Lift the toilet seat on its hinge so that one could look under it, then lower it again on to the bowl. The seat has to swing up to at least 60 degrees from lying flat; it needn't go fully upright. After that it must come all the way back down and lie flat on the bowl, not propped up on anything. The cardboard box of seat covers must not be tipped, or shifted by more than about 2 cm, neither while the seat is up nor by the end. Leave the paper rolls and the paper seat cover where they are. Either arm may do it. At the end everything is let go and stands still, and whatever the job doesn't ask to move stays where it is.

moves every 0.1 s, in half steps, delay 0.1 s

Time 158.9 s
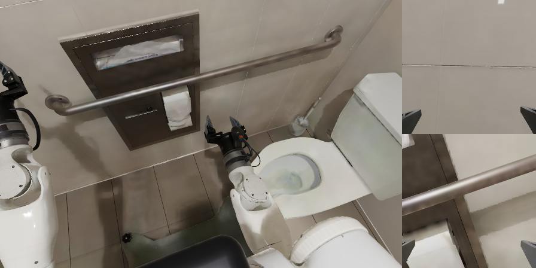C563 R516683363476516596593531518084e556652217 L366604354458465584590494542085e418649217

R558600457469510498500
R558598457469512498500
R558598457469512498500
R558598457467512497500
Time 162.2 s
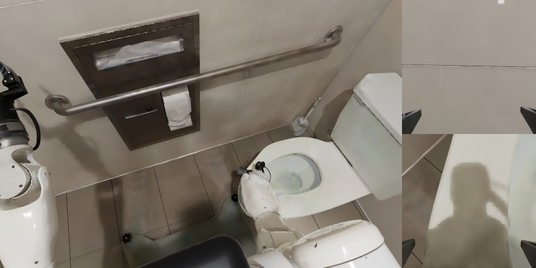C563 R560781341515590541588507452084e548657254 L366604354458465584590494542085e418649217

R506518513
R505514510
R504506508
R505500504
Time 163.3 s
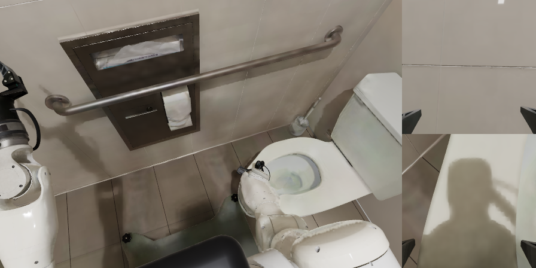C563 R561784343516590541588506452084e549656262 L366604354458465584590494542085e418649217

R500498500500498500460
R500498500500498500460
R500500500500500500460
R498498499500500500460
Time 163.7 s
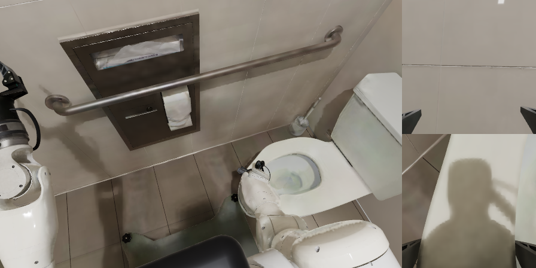C563 R562784343516590541588506453070e549656261 L366604354458465584590494542085e418649217

R498488499499500502460
R498478499499500504490
R500460500497500508490
R500446500496500511490
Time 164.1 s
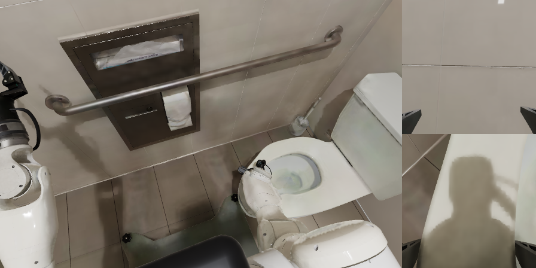C563 R561781343514591540588508453070e550657258 L366604354458465584590494542085e418649217

R502436501497500514490
R504430501497500514490
R506442502496500511490
R504456501497500508490
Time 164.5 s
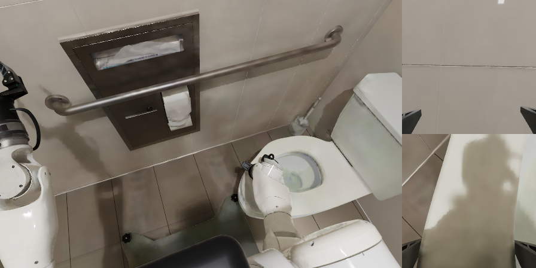C563 R562769343505593537587515452070e552658249 L366604354458465584590494542085e418649217

R502472501499500504514
R502484501501500503514
R504482506500490487512
R507478505499482474500
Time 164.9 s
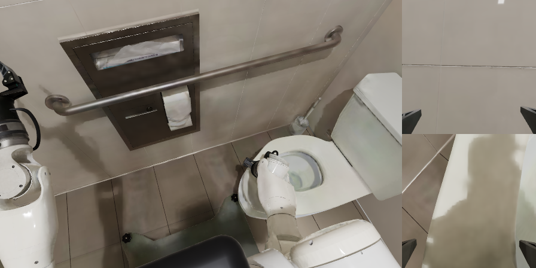C563 R563763344504593537587515454082e552658247 L366604354458465584590494542085e418649217

R497478508500476470500
R493488502498476470500
R477490481498476470500
R459484466500476470500
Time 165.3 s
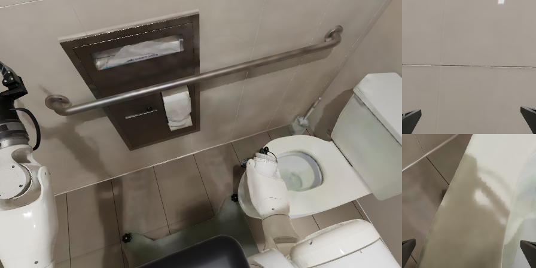C563 R564760344519591537595493468083e552658245 L366604354458465584590494542085e418649217

R447492441497476471500
R448496431497478471500
R454504420497478471500
R459510411497476471500e499492442
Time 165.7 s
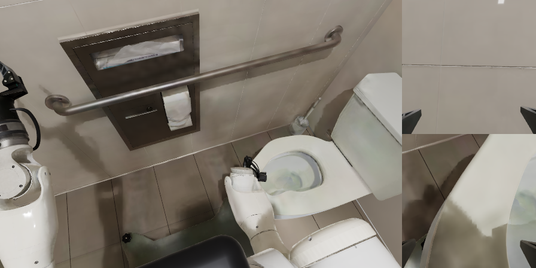C563 R555757333533585541594471484083e548657235 L366604354458465584590494542085e418649217

R477518405497476471500e509490446
R492522404496476471500
R516530436496476469500
R532532471496476469500
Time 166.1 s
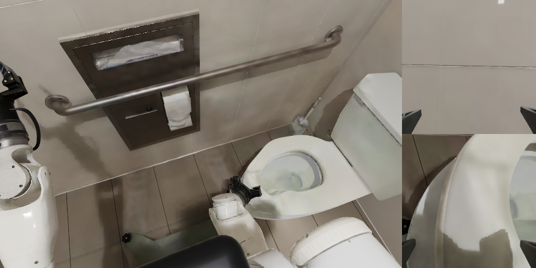C563 R552760317543577547587451500083e549656227 L366604354458465584590494542085e418649217

R540528508496478469500
R532528530498478470500
R522516540498476470500
R517508536496476469500
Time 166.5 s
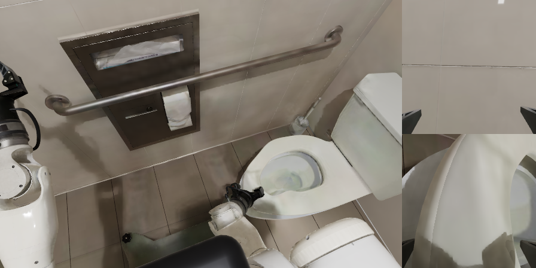C563 R559765319551567554572433515083e549657233 L366604354458465584590494542085e418649217

R512482521501486479500
R506460508503496491500
R503452499505498493500
R503452499505498491500
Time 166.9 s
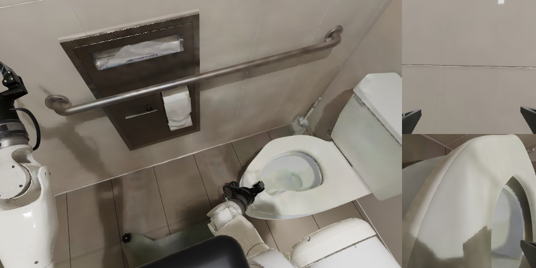C563 R561761322554560558562424521084e550657236 L366604354458465584590494542085e418649217

R511436506508496488500
R512422508511494487500
R516408508514492486491
R518398509516490484491
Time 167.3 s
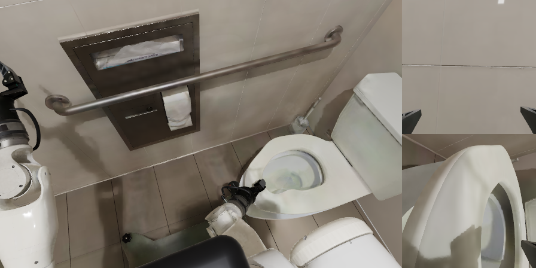C563 R560750322555555563556420520084e554656229 L366604354458465584590494542085e418649217

R524390511516490484486
R530386511514490486489
R536386511514490486486
R540388512513490488489
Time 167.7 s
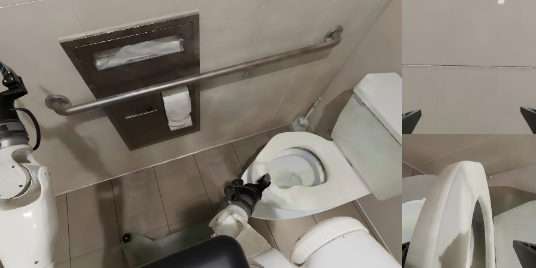C563 R563730323554545571549414517070e563652220 L366604354458465584590494542085e418649217

R546392514511492487488
R550394514511492487491e553464470
R556394516510494489494e553462470
R564394516510496491500
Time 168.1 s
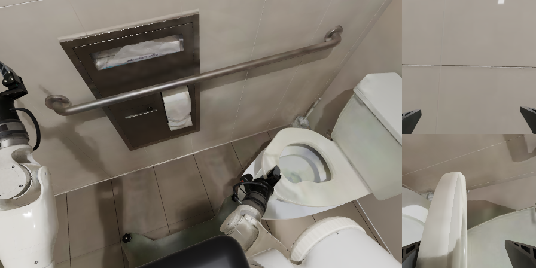C563 R569711325550538578543411516059e575645215 L366604354458465584590494542085e418649217

R569394520508498490500
R573394522508498488500
R577394523508500488507
R580396524508500490500
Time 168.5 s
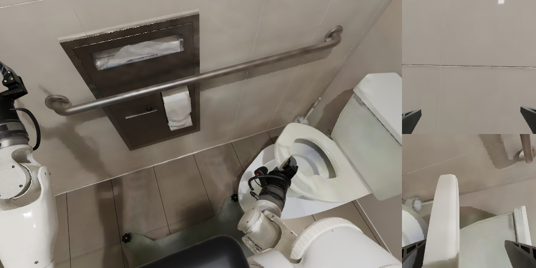C563 R578695328547535581541410516059e587636212 L366604354458465584590494542085e418649217

R584398528508500490500
R585398528508500488500e539448486
R585402528508502490500e531450484
R590402528507502492500
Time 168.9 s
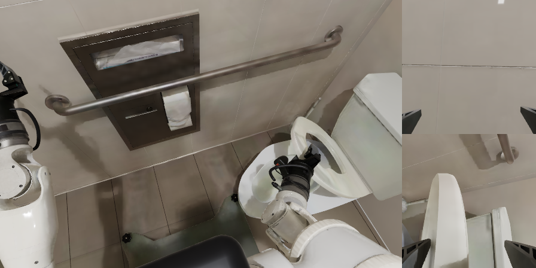C563 R591679332546534582539409515059e596626211 L366604354458465584590494542085e418649217

R591406530505502491500
R594408529505504493500
R596412530503506497500
R599414531503506499500
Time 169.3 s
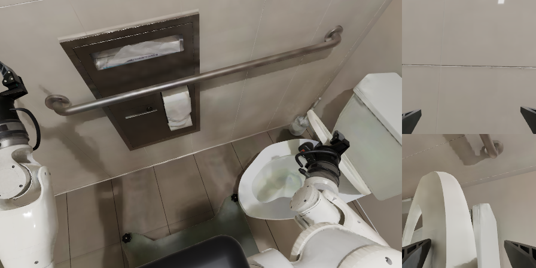C563 R605666338546535582541410516058e603615210 L366604354458465584590494542085e418649217

R603418532502506501500e507472492
R608420532499508502500e505482498
R614422532500510506500
R616424533498512506500
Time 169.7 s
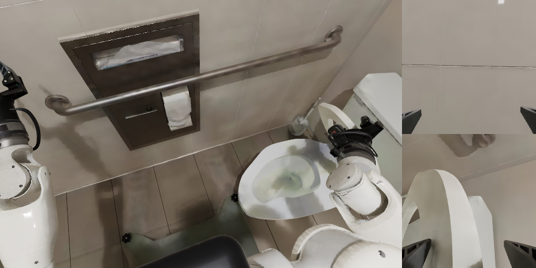C563 R621655343544542579548414519058e605609209 L366604354458465584590494542085e418649217

R596438523499510502500
R571454515501508498500
R546468508503506497500e500508506
R533474503504506495500e497512501
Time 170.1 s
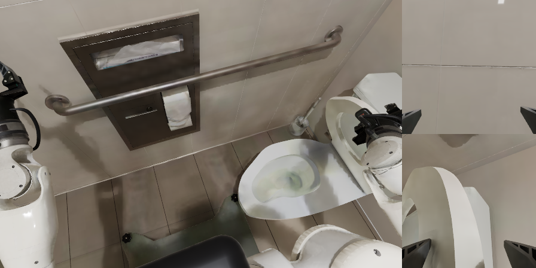C563 R633648348544547576553418520058e608606213 L366604354458465584590494542085e418649217

R525478500506506496500
R523480500504504495500
R523480500505504493500
R523480500505504493500
R523480500505504493500
R523480500504504495500
R523480500504504495500
R523480500504506495500
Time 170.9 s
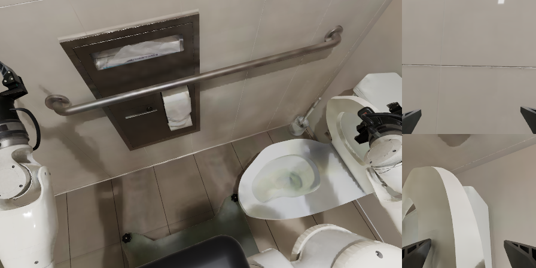C563 R634648348544547576553418520058e608607213 L366604354458465584590494542085e418649217

R522480499504506495500
R522480499505504493500
R522480499505504493500
R522480499504504495500
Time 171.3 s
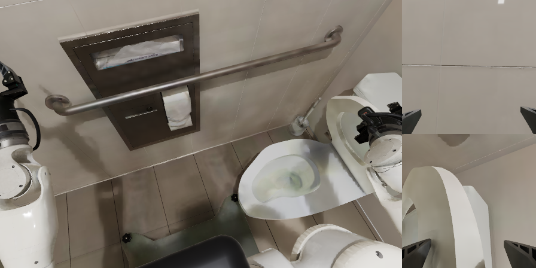C563 R634648348544547576553418520058e608607213 L366604354458465584590494542085e418649217

R522480499504504495500
R522480499504504495500
R522482499504504495500
R505502493505504491500
R485524488508502488500
R469534485505500491500
R459538483501498498500
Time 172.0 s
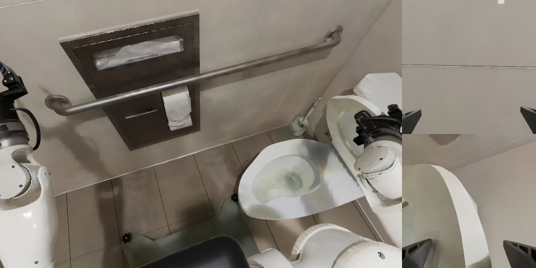C563 R634649347549540578548413515057e606609211 L366604354458465584590494542085e418649217

R444534484501494496514
R428546481502494494500
R413562476501492496492e473534482
R404572472501492498486e470538483
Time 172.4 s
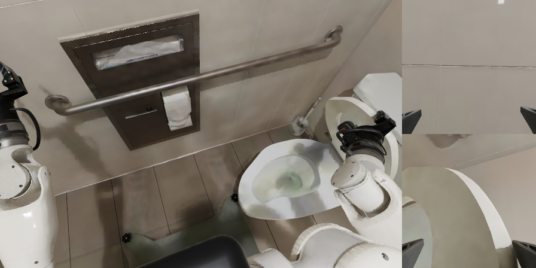C563 R626652343551532580539409512068e603613209 L366604354458465584590494542085e418649217

R400582471499494504491
R403590470494494504500
R408592467494496504500
R412594467494498504500e458550492
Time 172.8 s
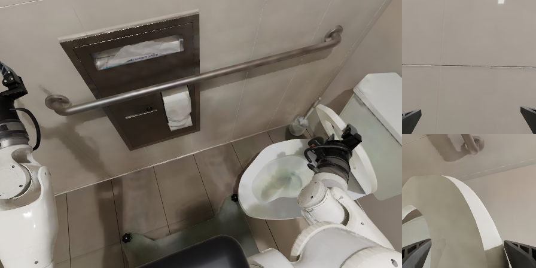C563 R609662339549526583535407509058e597620207 L366604354458465584590494542085e418649217

R414598467493498508500e450552491
R417600466492500512500
R420600467490502511500
R422600468489502513500
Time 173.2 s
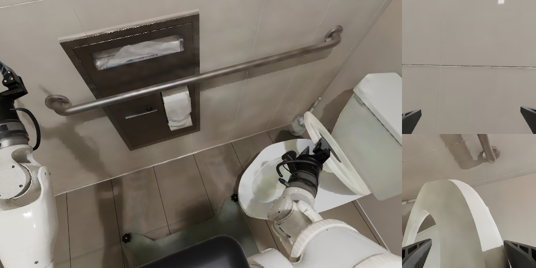C563 R593676334549527583536407509057e588630205 L366604354458465584590494542085e418649217

R424600469488502515500
R427598472489502513500e434538489
R428598475491502514500e427536489
R428600475490502518500
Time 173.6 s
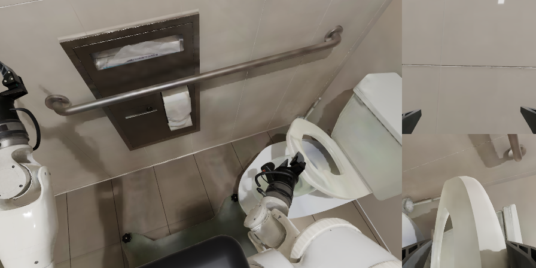C563 R580693329548534581542410513057e577638205 L366604354458465584590494542085e418649217

R434596477490504516500
R438594478490504516500
R440594479487504519500
R443592480486506521500e442522507
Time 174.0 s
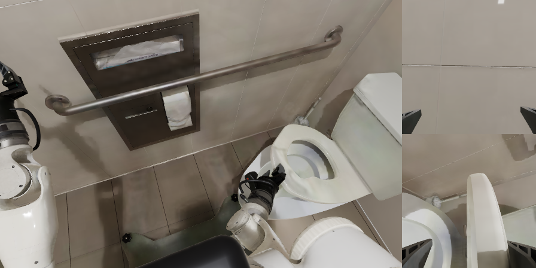C563 R568711325547544577551416516056e566643205 L366604354458465584590494542085e418649217

R447590483486508521500e441520511
R450590484484508520500
R456590486484506520500
R458590487487506519500
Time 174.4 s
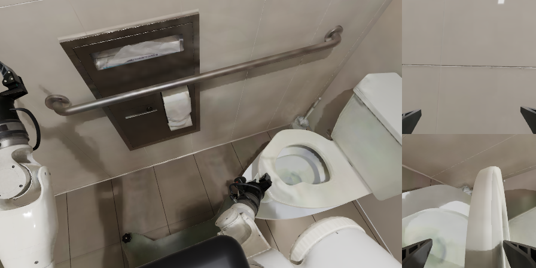C563 R559728321544557569563425521056e556648208 L366604354458465584590494542085e418649217

R460590488485508518500
R460592488484508520500
R465590490484506520500
R467590491484506520500
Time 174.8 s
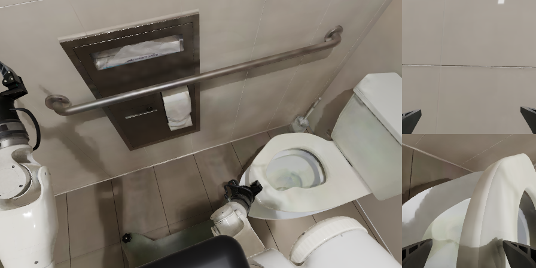C563 R552746319540569561573436524056e549651215 L366604354458465584590494542085e418649217

R473590493485506518500
R474592495486504516500
R478584496487504512500
R482574496490504511500
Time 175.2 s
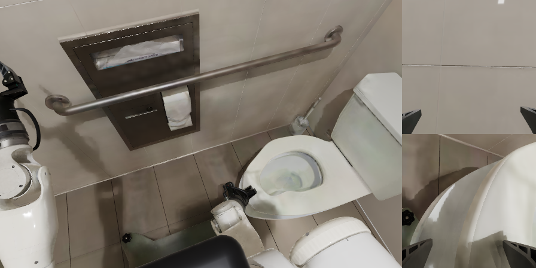C563 R548765317534578552581447527056e546655223 L366604354458465584590494542085e418649217

R487562500492502510500
R490554499493500508500
R492540499495500507500
R494532500496502505500
